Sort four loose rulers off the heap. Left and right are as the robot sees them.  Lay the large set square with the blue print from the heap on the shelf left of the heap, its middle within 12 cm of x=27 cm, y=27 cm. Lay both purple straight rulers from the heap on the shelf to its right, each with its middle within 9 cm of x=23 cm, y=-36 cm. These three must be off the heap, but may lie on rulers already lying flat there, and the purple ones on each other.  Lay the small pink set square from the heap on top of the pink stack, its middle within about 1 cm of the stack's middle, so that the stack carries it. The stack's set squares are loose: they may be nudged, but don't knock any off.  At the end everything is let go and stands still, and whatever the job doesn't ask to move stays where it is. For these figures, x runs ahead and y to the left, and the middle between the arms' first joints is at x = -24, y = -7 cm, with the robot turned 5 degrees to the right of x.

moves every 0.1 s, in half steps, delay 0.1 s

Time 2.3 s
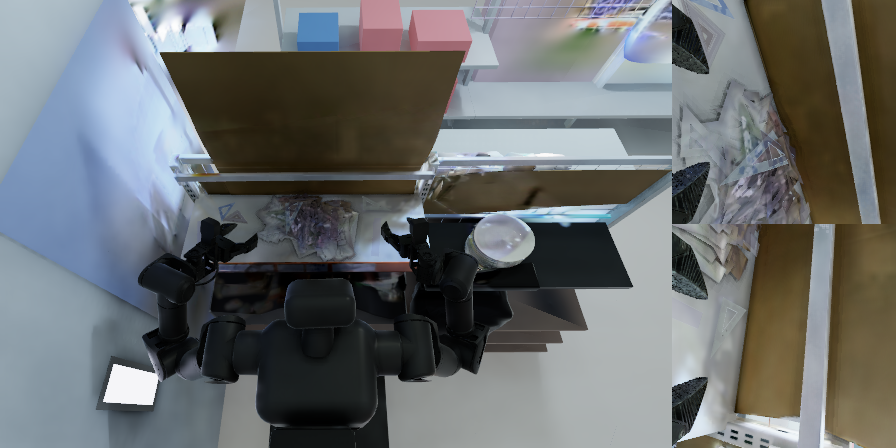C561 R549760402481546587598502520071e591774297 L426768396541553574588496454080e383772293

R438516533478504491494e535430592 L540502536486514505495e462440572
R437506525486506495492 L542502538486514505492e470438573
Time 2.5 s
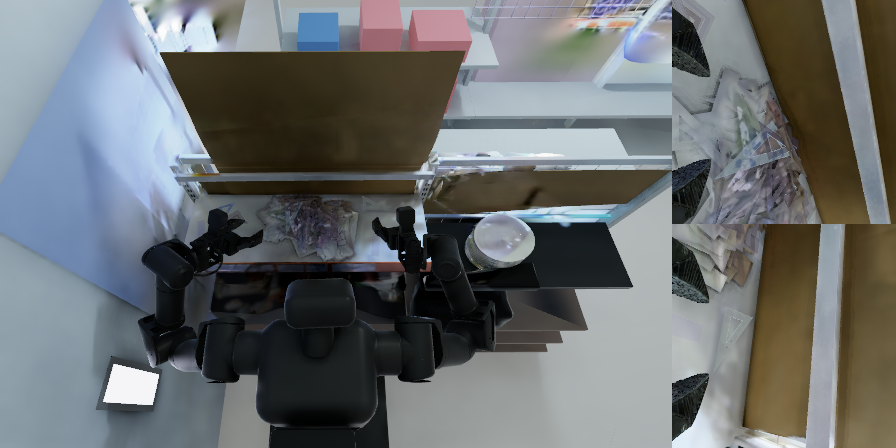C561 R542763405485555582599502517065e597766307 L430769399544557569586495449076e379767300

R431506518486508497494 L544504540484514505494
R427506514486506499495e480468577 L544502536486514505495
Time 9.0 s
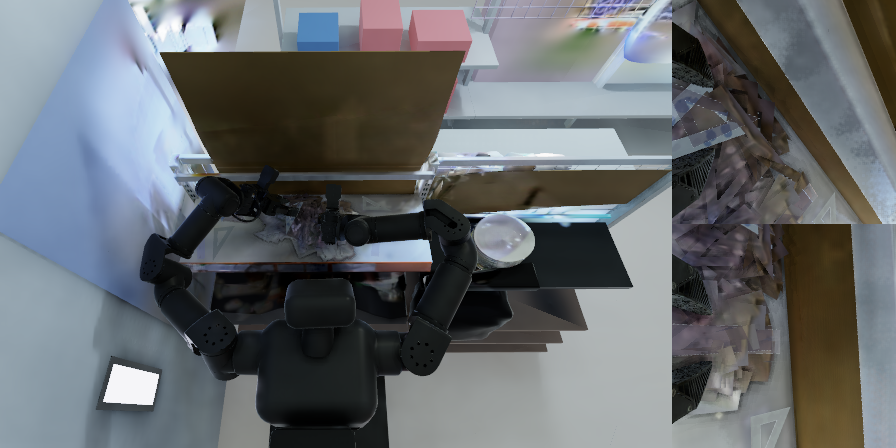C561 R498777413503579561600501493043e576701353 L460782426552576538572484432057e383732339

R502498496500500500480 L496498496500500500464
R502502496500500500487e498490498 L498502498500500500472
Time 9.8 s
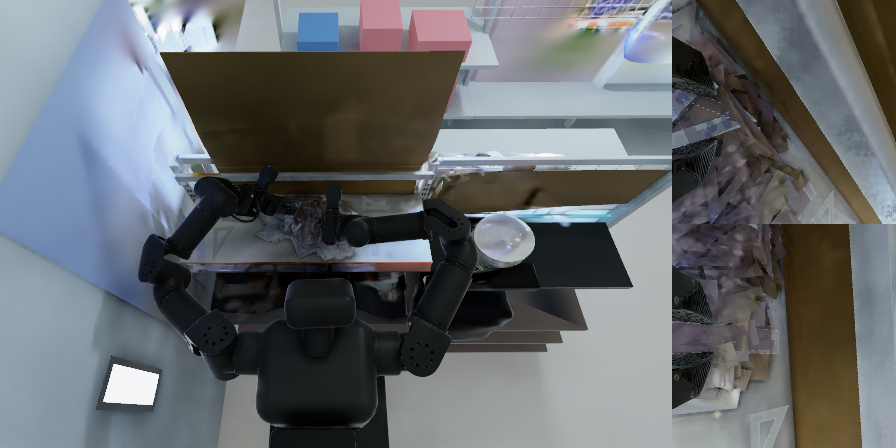C561 R499777412504579561600501492028e576700352 L459782425553576538572484432041e382732338

R500480498 L494480498
R500464500 L492466500
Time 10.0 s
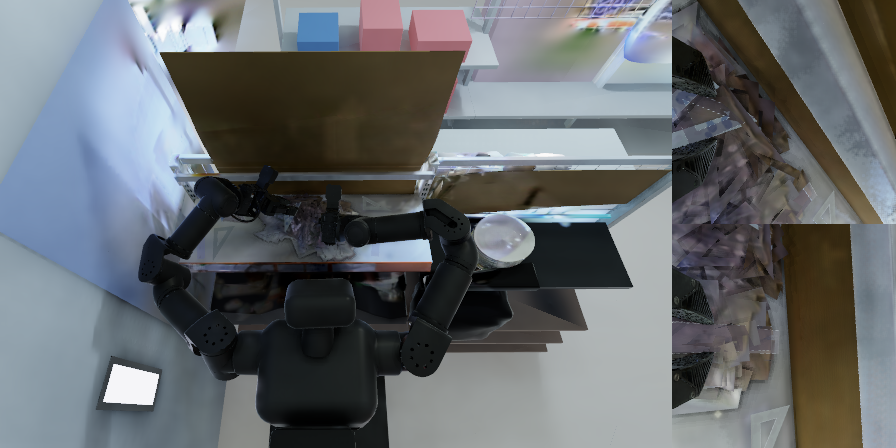C561 R499777412504579561600501493027e576700352 L459782425553576538572484432041e382731338

R500468504e500472492 L494470506
R500478508e500478494 L496482506
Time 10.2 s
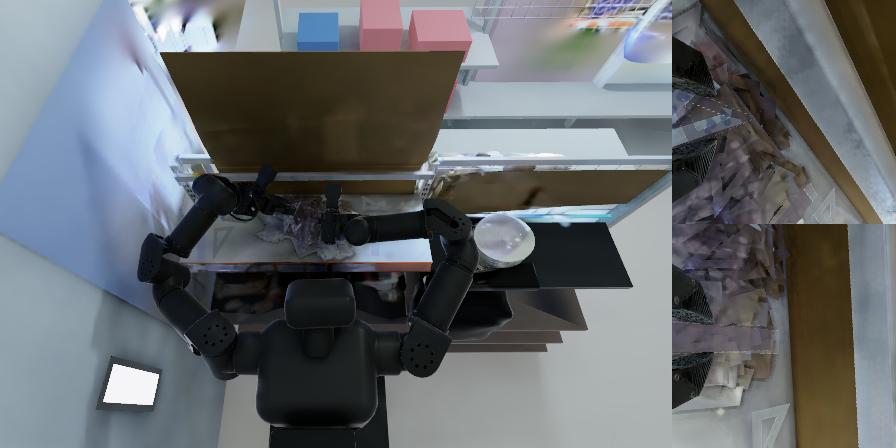C561 R499774411504580560600501493027e576698352 L459779424553577537572484432041e382730338

R502488506 L498492502
R498492504 L500494502
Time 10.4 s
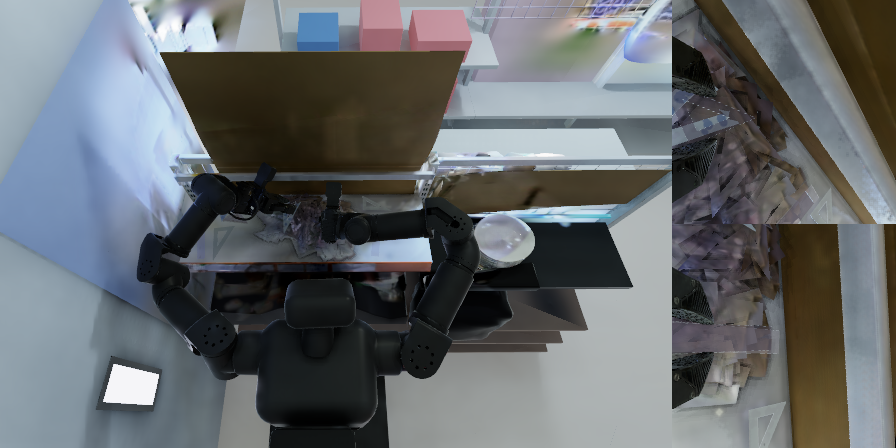C561 R499773412504579561600501493027e576696351 L458778425552576538572484432041e382730338

R498494502 L500494504
R498494502 L500494504
R500494502 L500494502
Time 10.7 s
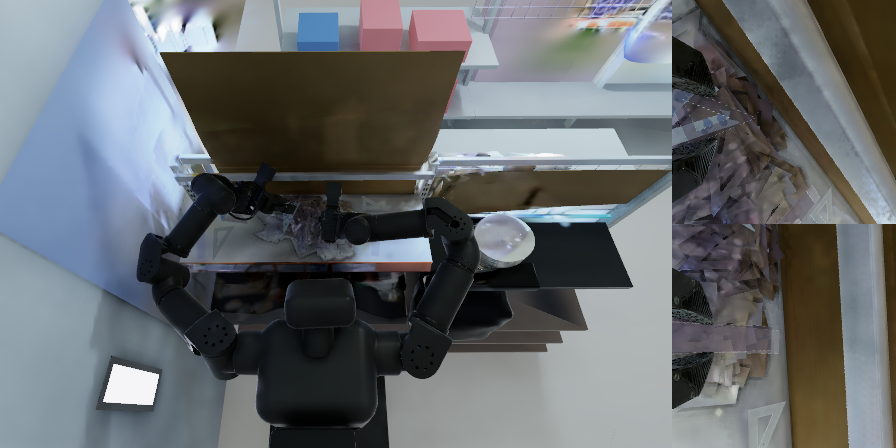C561 R499773412504579561600501493027e576696351 L458778425553576538572484432041e382730338

R500496502 L500496502
hold
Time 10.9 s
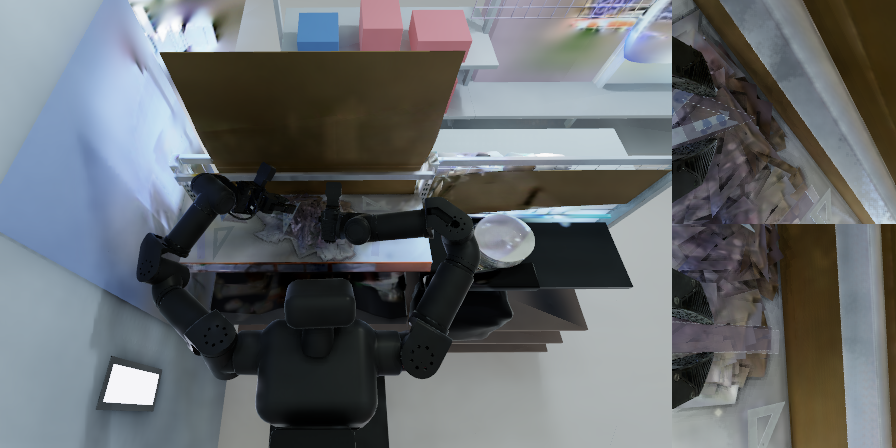C561 R499773412504579561600501493027e576696351 L458778425553576538572484432041e382730338

hold
hold
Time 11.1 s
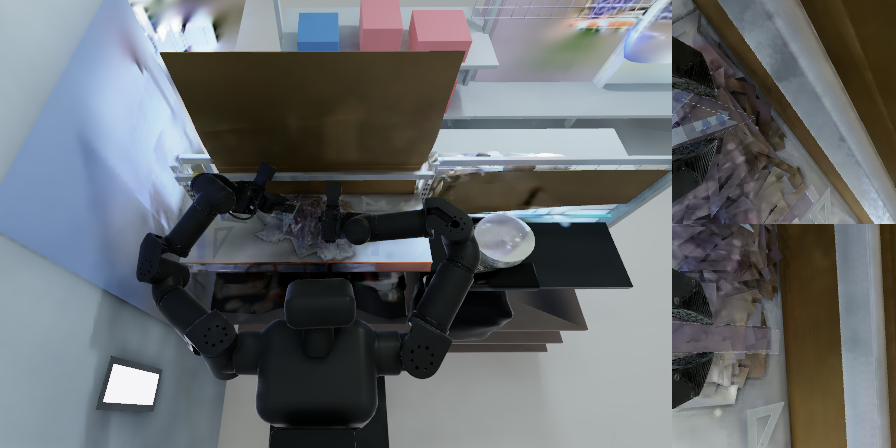C561 R499773412504579561600501493027e577696351 L458778425553576538572484432041e382729338

hold
R530494500 L474500495502508504490
R560490499 L446502489501516510490
R576486502 L431502488501516514490
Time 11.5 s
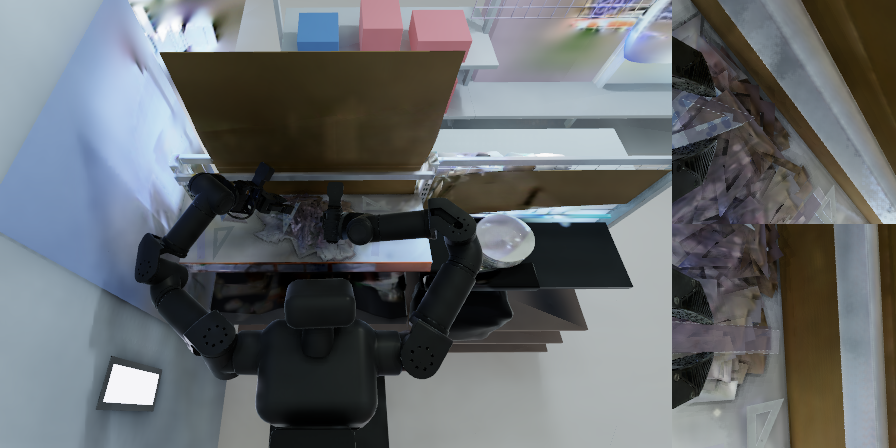C561 R502772411503579561600501493027e579696350 L455778424553577536569486429041e380728337

R550492501 L460500492502510508490
R550498501 L460500492502512508490
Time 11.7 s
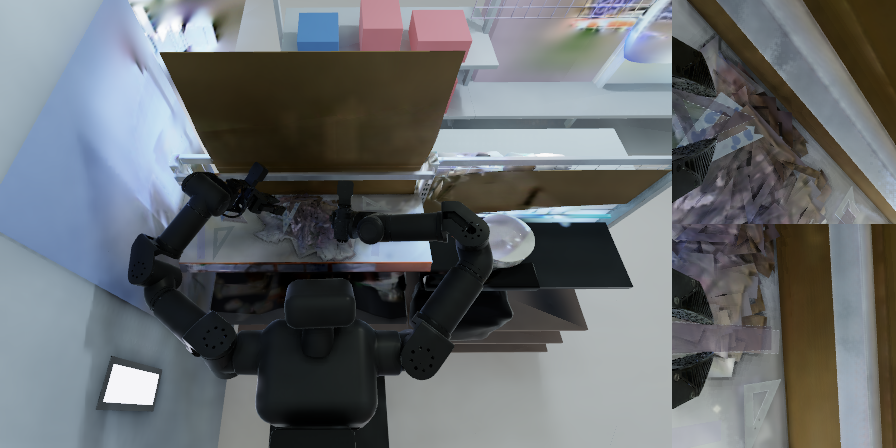C561 R509770412504579561600501493027e585695346 L448778423551579534566489426041e378726335

R562504495 L447504487499518510490
R580506496 L433504488501516512490
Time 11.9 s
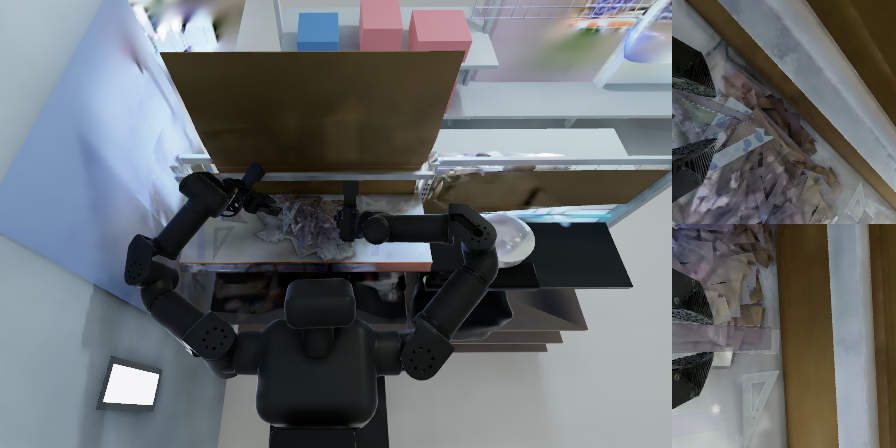C561 R513770411503579562600501493027e589695343 L444778422551580531562491422041e376724334

R550504499 L458502492502510508490
R550506499498502500500 L460504490500512508490
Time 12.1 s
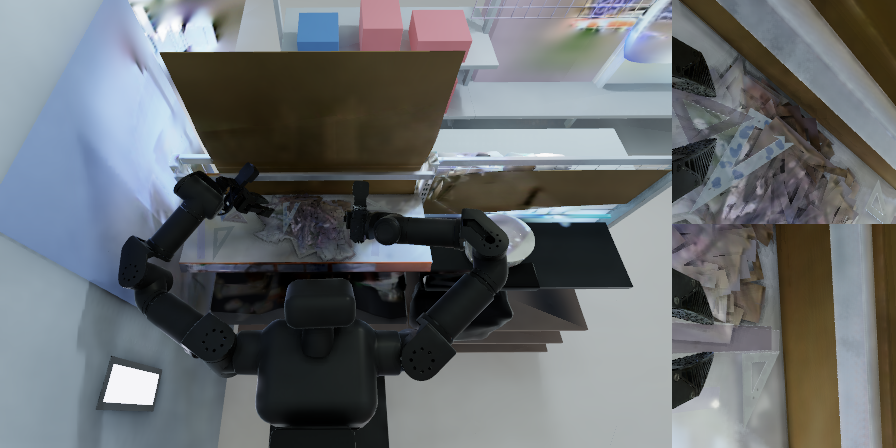C561 R520771411504579561600501493027e594696339 L438778421549582529558493419041e374722332

R560508495 L449504487499518510490
R578510496 L433504486501518512490
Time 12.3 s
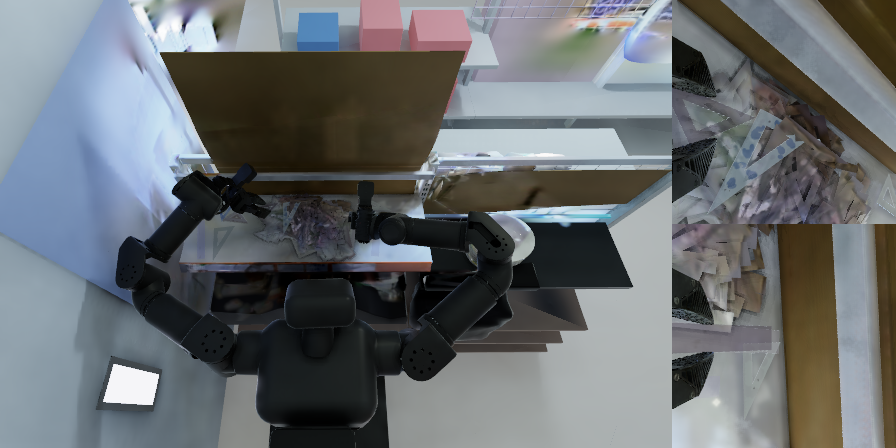C561 R525771411504579561600501493027e598697336 L434778420549584526553495415041e373721330

R550506497 L456502492502510508490
R548516499 L456506492500508506490
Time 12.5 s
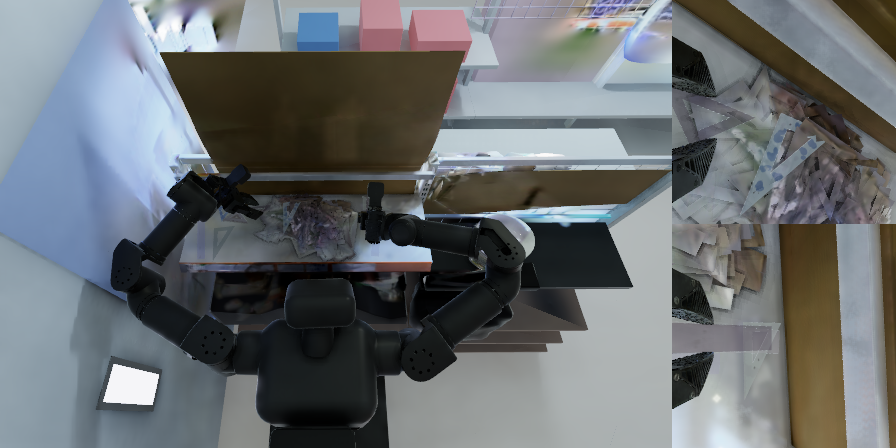C561 R532772411504579561600501493027e602698332 L428778419547585524549498413041e371719328

R556528497 L446508489500512508490
R566536494496502500500 L435510489500510508490
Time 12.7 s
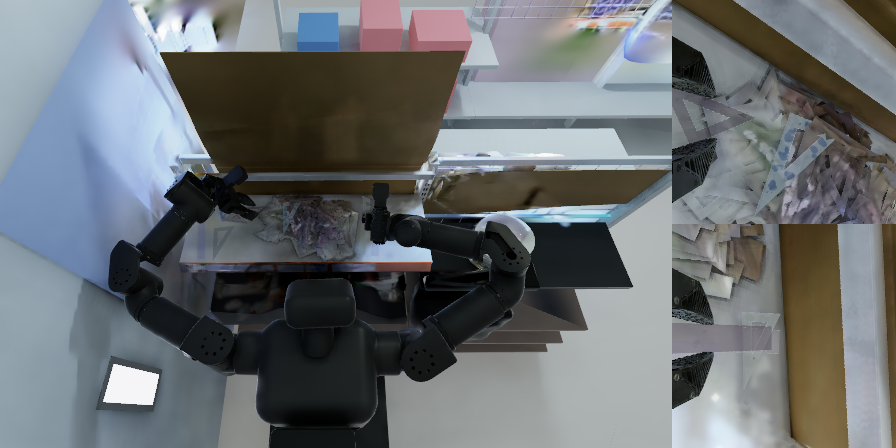C561 R536773411504579562600501493027e605699329 L424778418546586522545499411041e370719327

R544526494 L460508492500506504490e491508485
R534524498e517526481 L466510494e491512485
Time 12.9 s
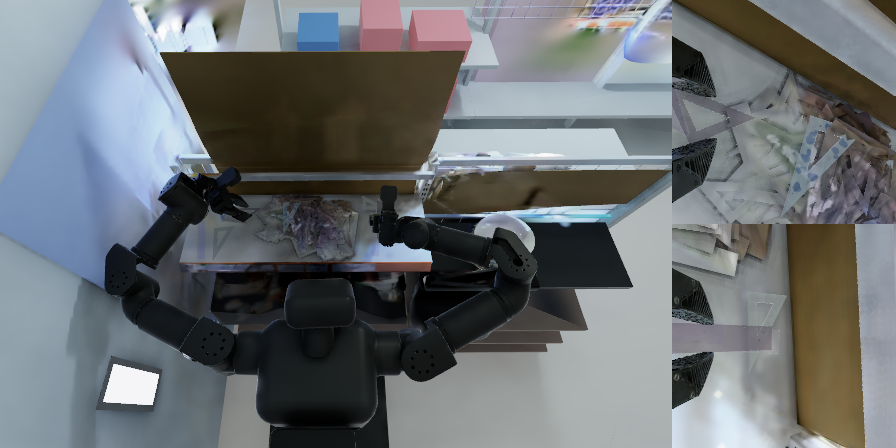C561 R541776410504579561600500493027e608701325 L418779417544587520542500409041e369719325

R528528497e515528483 L470514490
R528532495 L466514492
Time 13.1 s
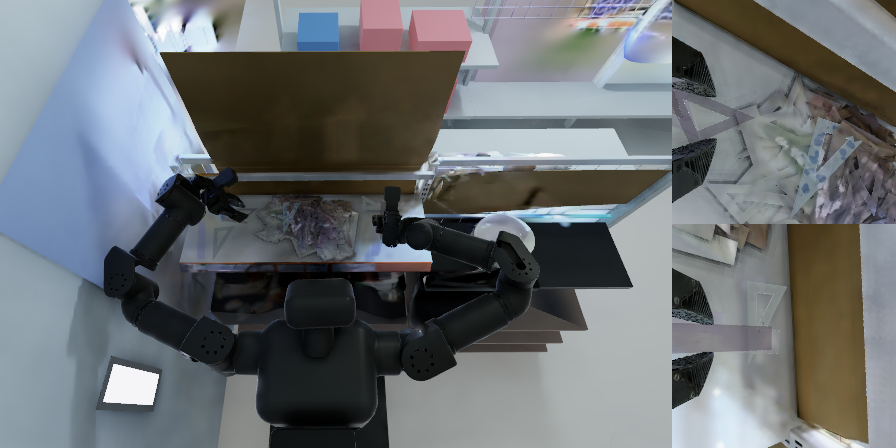C561 R544778410504579561600500493027e609703324 L415779417544587520541500409041e368720323

R522526495 L474512493
R520520497 L480512493
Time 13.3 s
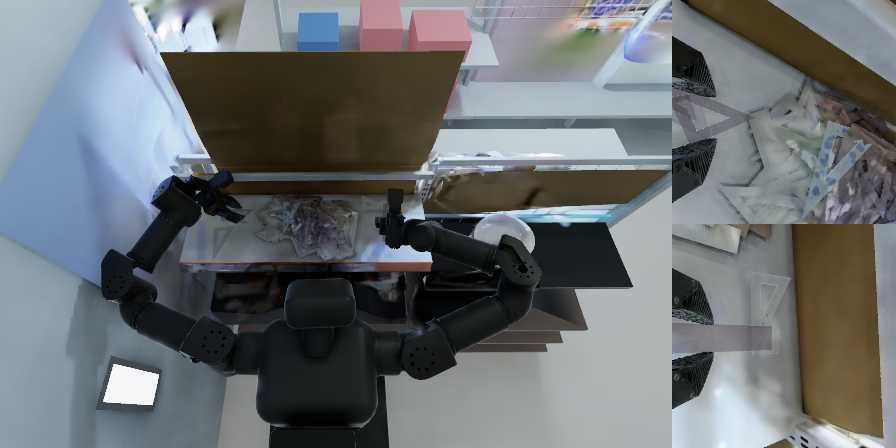C561 R547780410504579561600501493027e611705322 L412780416544587521541501409041e367720322

R516520495 L484512493
R514518497 L486510495
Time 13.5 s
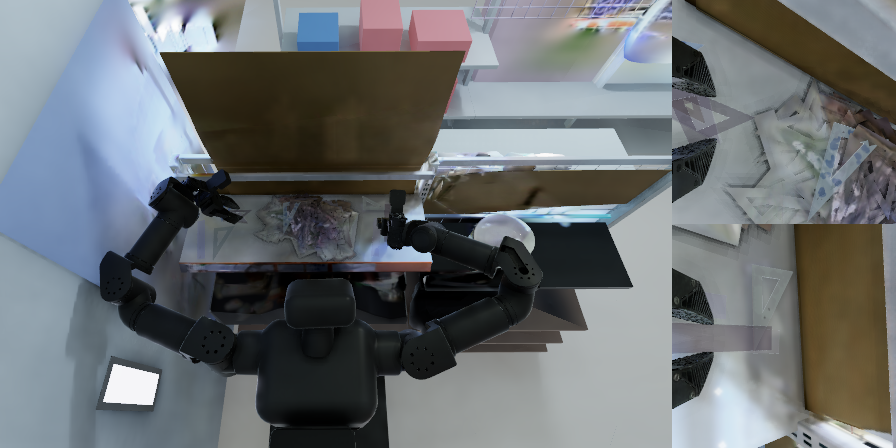C561 R548782410504579561600501493027e611706321 L410780416544587521541501409041e367720321

R512518495 L486510495
R512516495 L486510495
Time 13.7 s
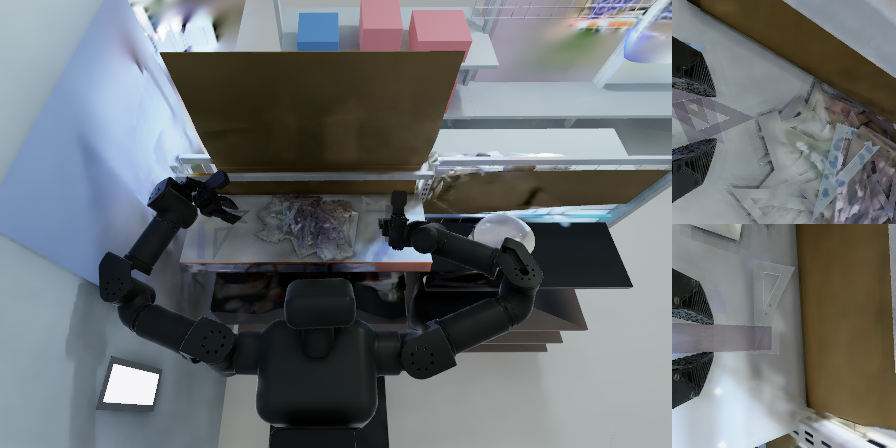C561 R549783410504579561600501493027e612706321 L409781416544587521541501409041e367720321

R512516497 L486510493
R510512497 L490508495
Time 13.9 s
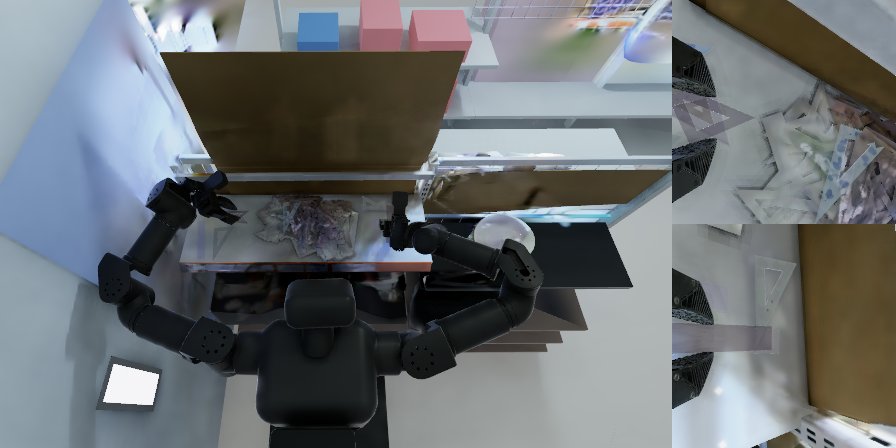C561 R550784410504579561600501493027e612707320 L407781416544587521541501409041e366720320

R506510496 L494508496
R502508496 L498508496
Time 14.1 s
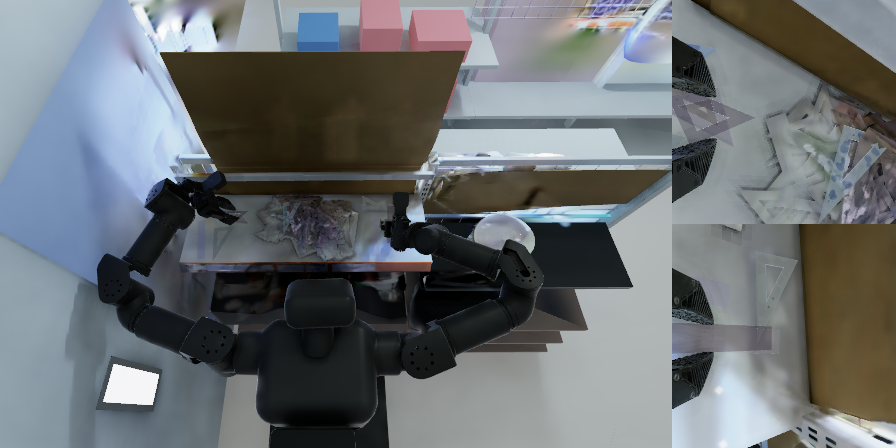C561 R551784410504579561600501493027e612707320 L407781416544587521542500409041e366720320

R502506496 L500506496
R502506498 L500506496
R502506498 L500506498
R500504498 L500504498
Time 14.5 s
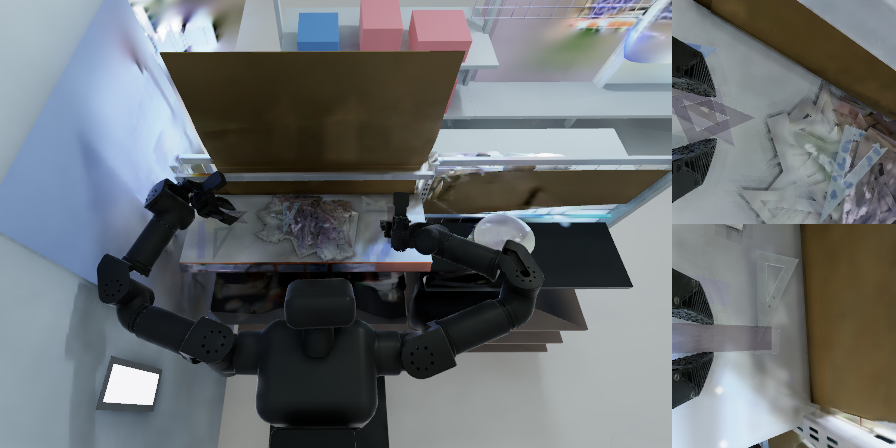C561 R551785410504579561600501493027e612707320 L406782415544587520542500409041e366720320

hold
hold
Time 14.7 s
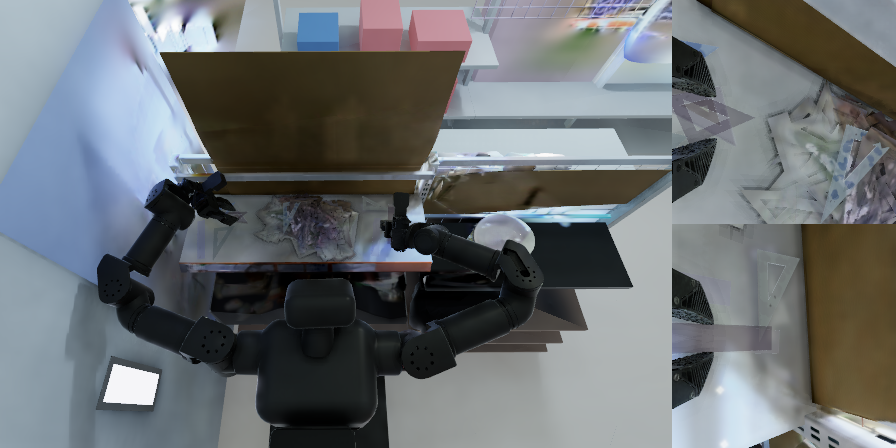C561 R551785410504580560600501493027e612707320 L406782415544587520542500409041e366720320

hold
R500506498 L502506500
R500510496 L502510498
R500512498 L502508498
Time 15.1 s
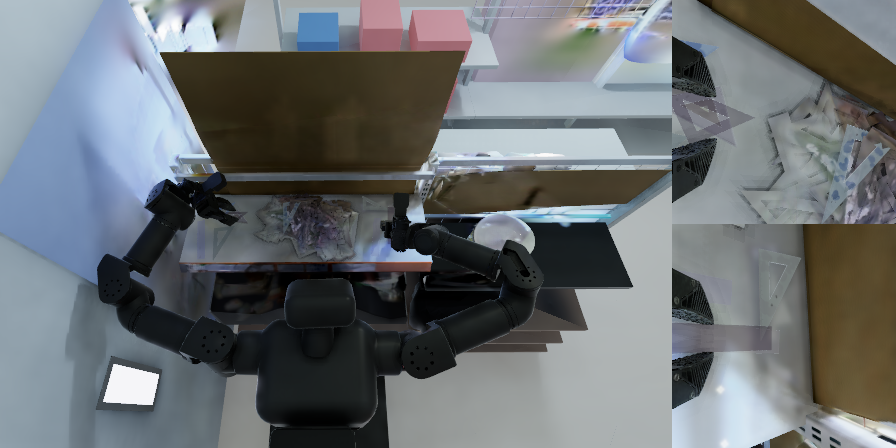C561 R552786409504580560600500493027e612707320 L406783415544588520542500409041e366720320

R500510500
R500510500
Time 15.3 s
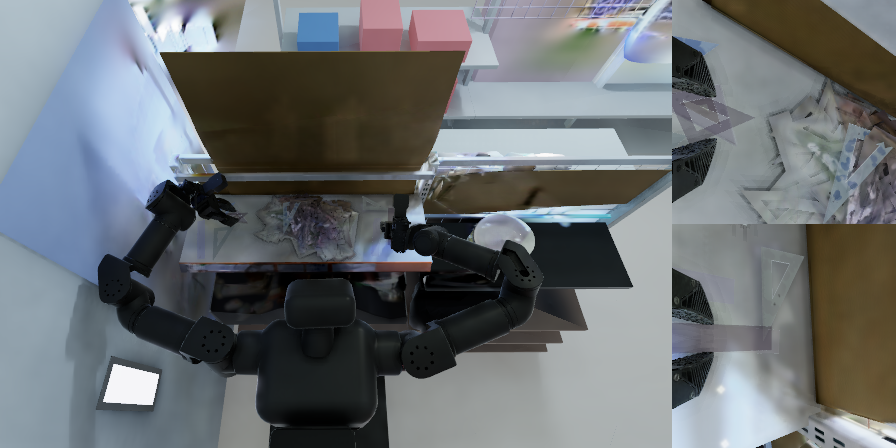C561 R552787409504580560600500493027e612708320 L407783415544588520542500409041e366721320

R500510500
R498510500
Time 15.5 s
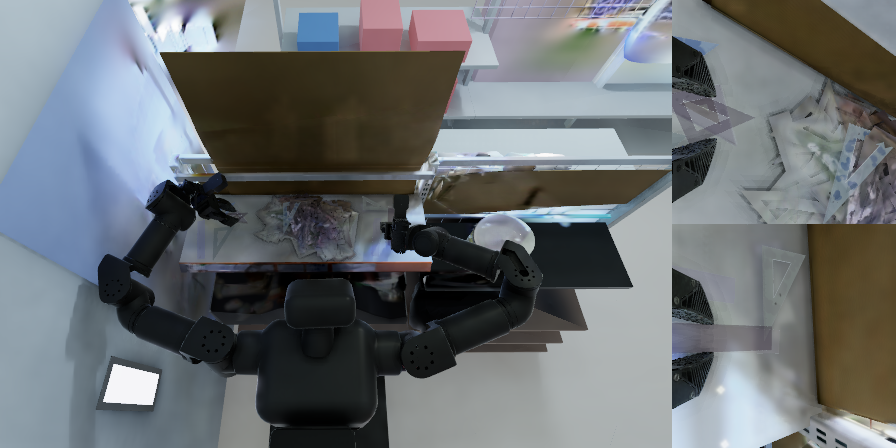C561 R552788409504580560600500493027e612708320 L407783415544588520542500409041e366721320

R500500500
R500500500
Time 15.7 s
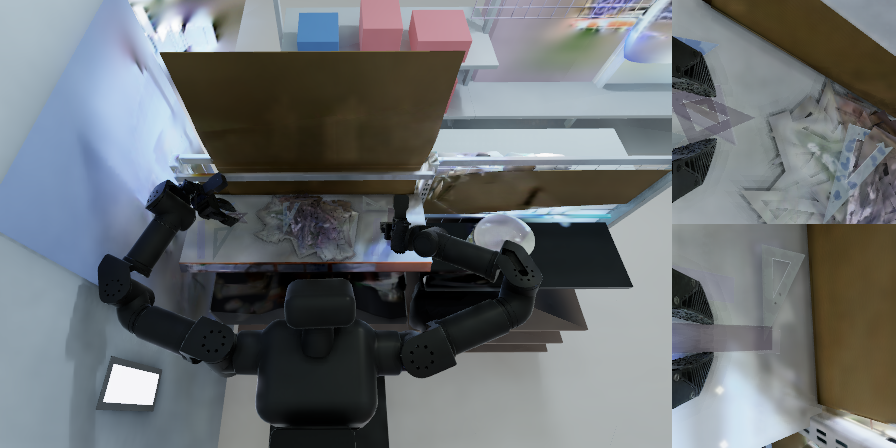C561 R552788410504579561600501492027e612708320 L407783415544588520542500409041e366721320

hold
hold
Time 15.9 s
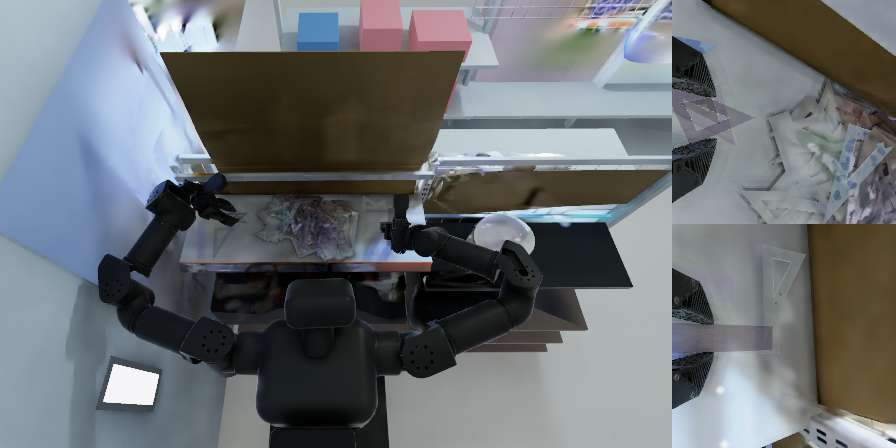C561 R552788410504580560600500492028e612708320 L407783415544588520542500409041e366721320

hold
L500504500
L500506500
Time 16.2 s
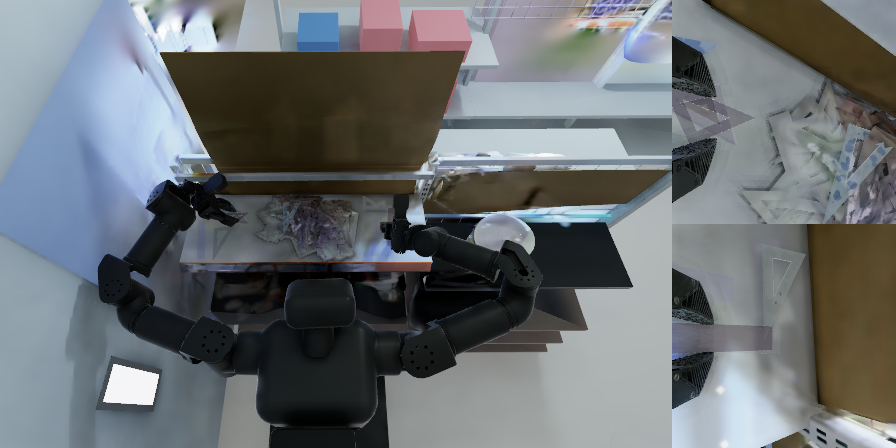C561 R552788410504580560600500492028e612708320 L407784415544588520542500409041e366721320

L500508500
L498508500
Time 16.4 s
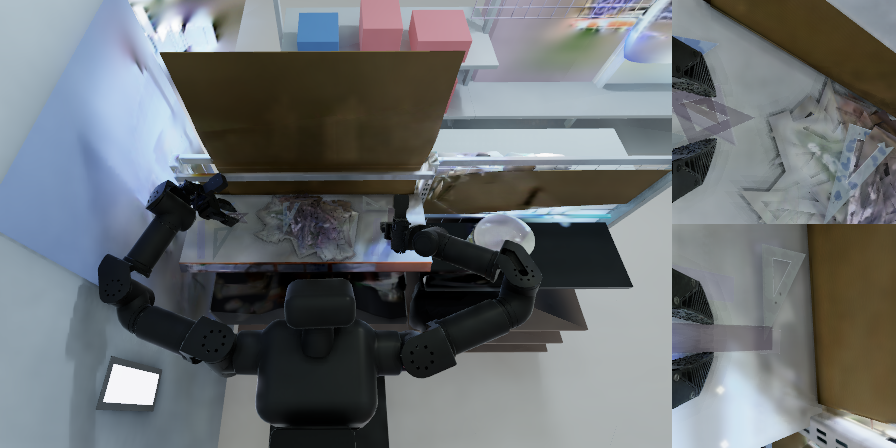C561 R552788410504580560600500492028e612708320 L407784415544587520541500409041e366721320

L498508500
L498508500
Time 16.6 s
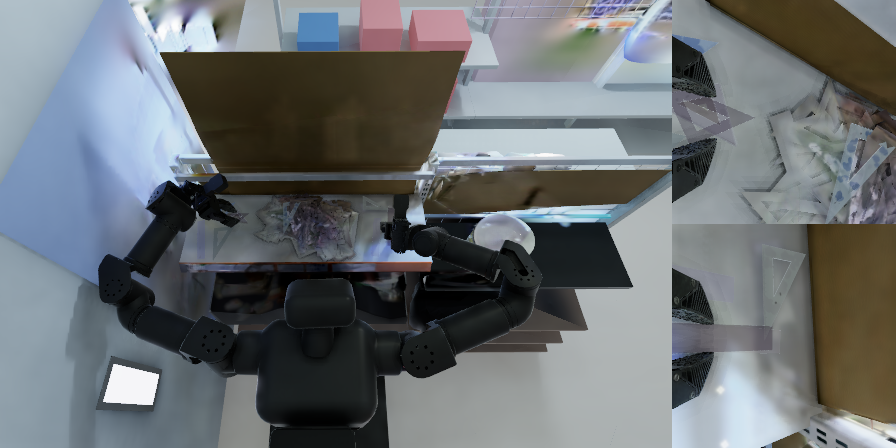C561 R552788410504580560600500492028e612708320 L407785415544587520541500409041e366721320

L498508500
L498510500
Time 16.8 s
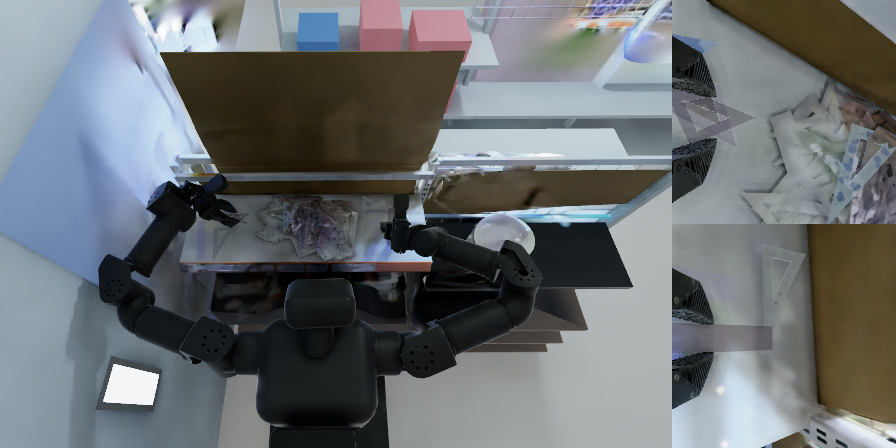C561 R552788410504580560600500492028e612708320 L407785415544587520541500409041e366721320

L500500500
L500500500
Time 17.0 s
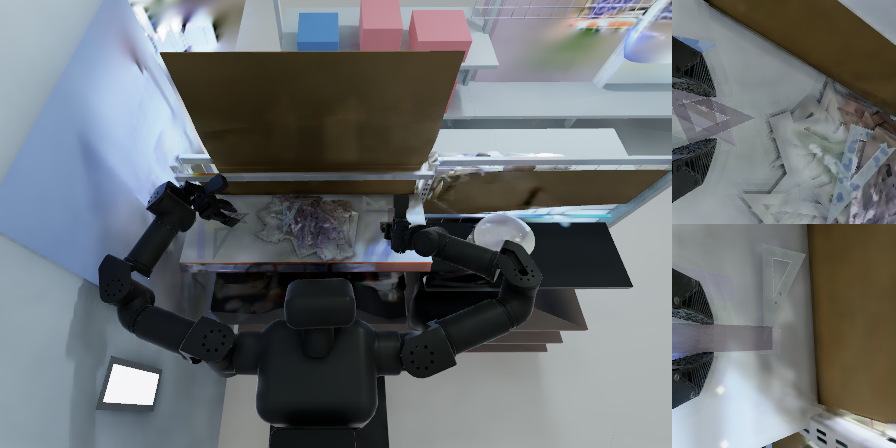C561 R552788410504580560600500492028e612708320 L407785415544587521541501409041e366721320

hold
hold
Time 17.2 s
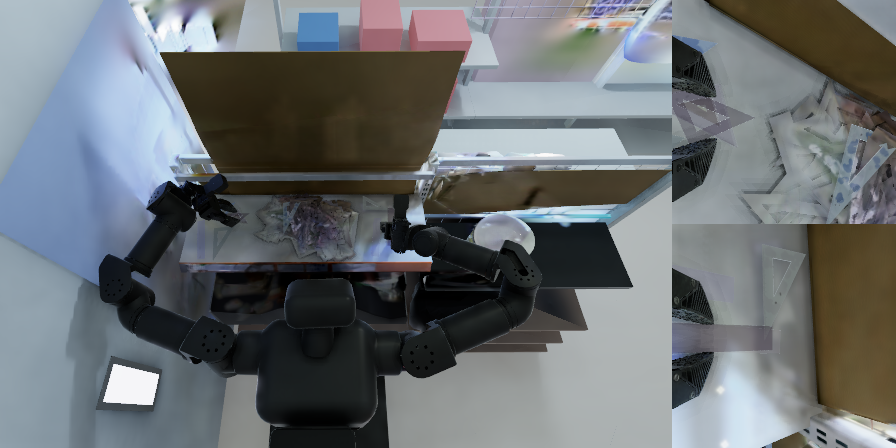C561 R552788410504580560600500492028e612708320 L407785415544587520541500409041e366721320

hold
R500500500500500500514 L500500500500500500516
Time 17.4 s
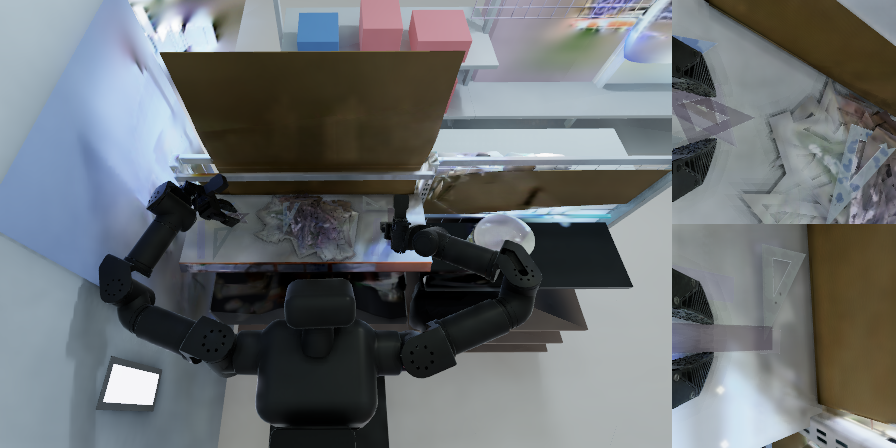C561 R552788410504580560600500492028e612708320 L407785415544587520541500409041e366721320

R500498500502500500513 L500500500500500500516
R500494500502500500510 L500496500500500500513
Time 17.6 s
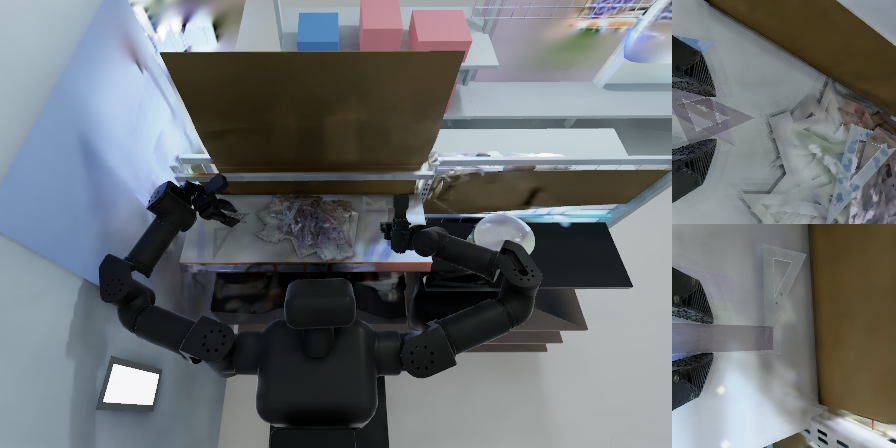C561 R552788409504580560600500493032e612708320 L407785415544587520541500409045e366721320

R502490502 L500490500502500500506
R504470496 L516468503502498498500
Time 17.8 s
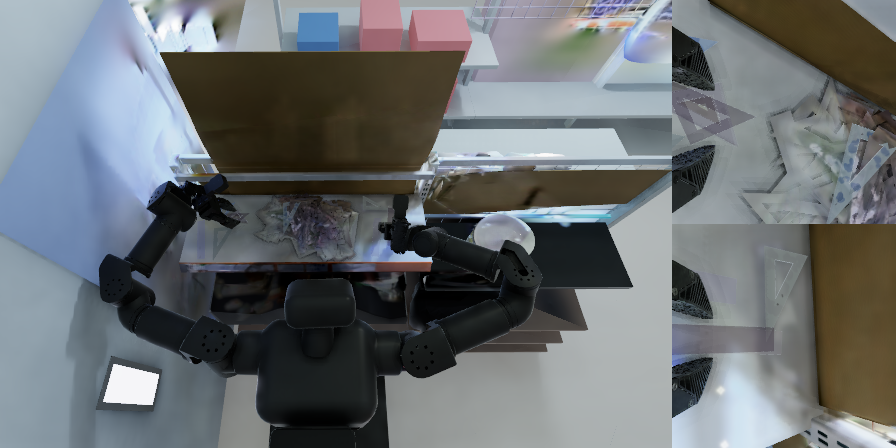C561 R551788409504580560600501493038e612708320 L407785415544587520541500409054e366721320

R504452492 L530450506502496498500
R503434486 L536456510506488494500
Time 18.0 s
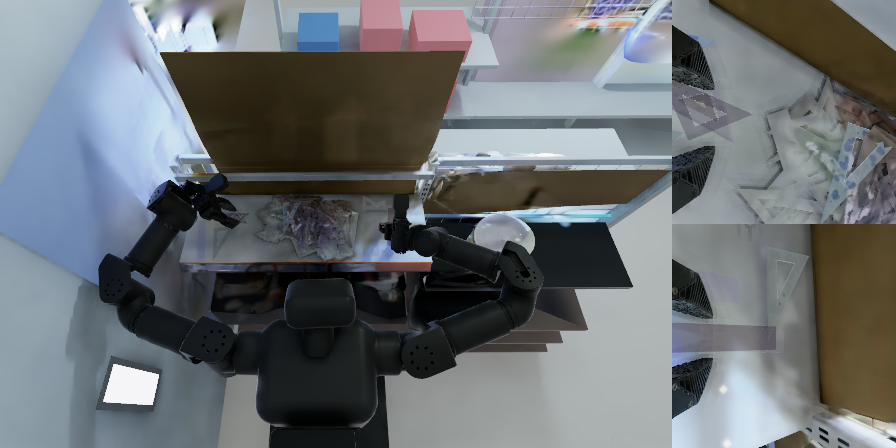C561 R552786408504580559600500493039e613707319 L408783415544587520543499410054e366721320

R503426480 L536476508509478488500
R503432484 L522492501505480490500
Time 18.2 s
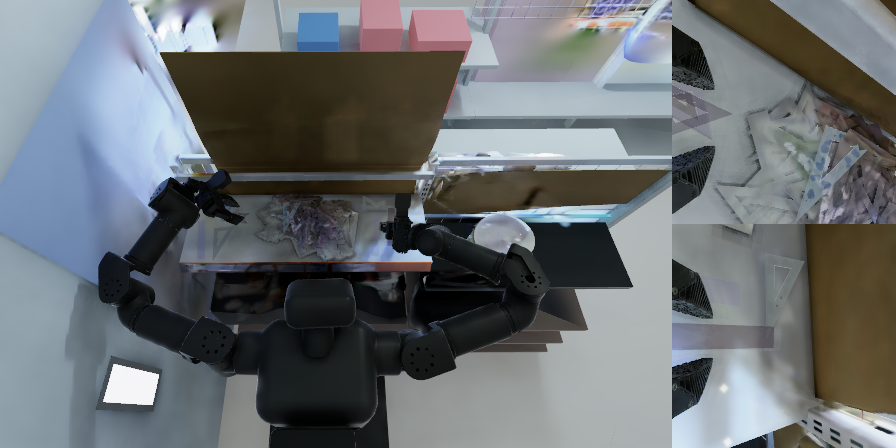C561 R552780405504581559600500493039e614706316 L413779416546585525548500412054e366720320

R504460496 L524498499505478490500
R504484502 L536496504507470486500
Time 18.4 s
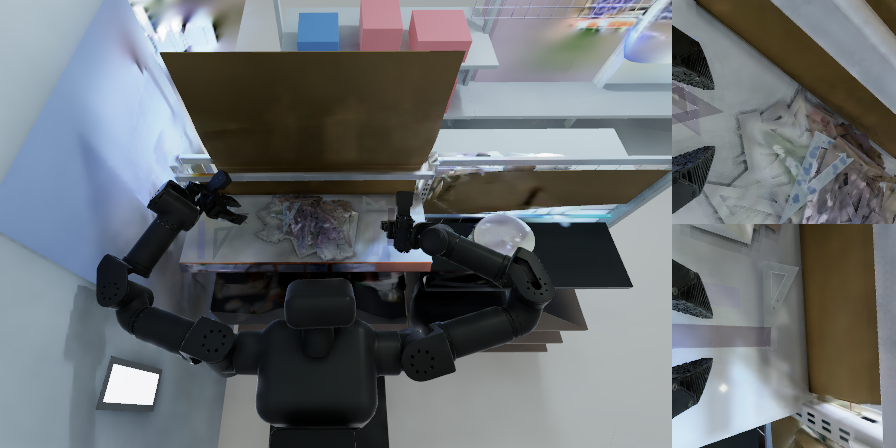C561 R552775404504580560600501493039e615706314 L415778416546583530555500417054e366720318

R504494502 L538496502507468484500
R502494504 L538496502507470484500
